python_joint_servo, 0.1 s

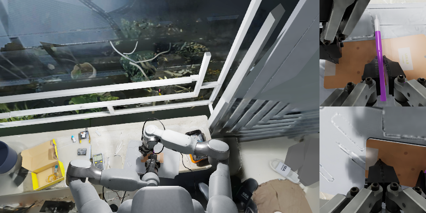R joints -3 77 -58 78 156 -28 72, 375 98 15, -21 17 -96, 4 -98 -18, 0. L joints 15 -58 75 -114 -91 -10 -79, 363 38 17, 59 -3 -81, -5 -100 0, 7. Camera 52 10 1366, 45 -1 -89, -1 -100 1
right.servo_j([-0.046, 1.337, -1.007, 1.358, 2.730, -0.480, 1.249])
right.gripper.move(0.000)
left.servo_j([0.266, -1.017, 1.307, -1.998, -1.591, -0.170, -1.381])
left.gripper.move(0.007)

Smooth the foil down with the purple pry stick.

left.servo_j([0.274, -1.073, 1.302, -1.974, -1.602, -0.168, -1.406])
left.gripper.move(0.000)
